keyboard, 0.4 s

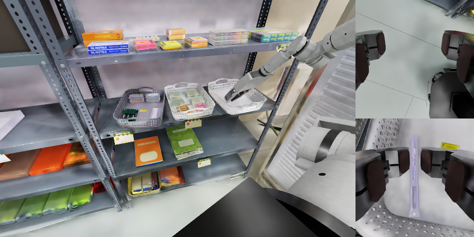R 316 502 836, -26 82 51, 91 3 42, 28. L -612 613 84, -14 96 25, 83 -3 55, 102. Base. Head -33 38. Camera 545, -1 61 79, 100 1 0

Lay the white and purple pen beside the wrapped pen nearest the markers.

R> d1 f4 z8
